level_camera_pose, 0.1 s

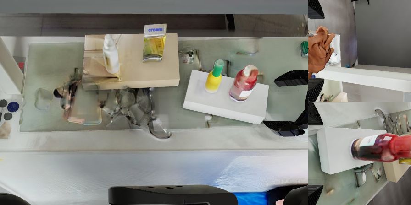R 295 832 363, -67 70 25, 34 -2 94, 105. L -440 693 247, 13 27 95, 99 -1 -13, 105. Camera 857, 3 92 40, 100 -3 0
R574708341433570525534498594105 L390673312513527595599499487105

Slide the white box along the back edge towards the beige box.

R576709336437570534547500588105
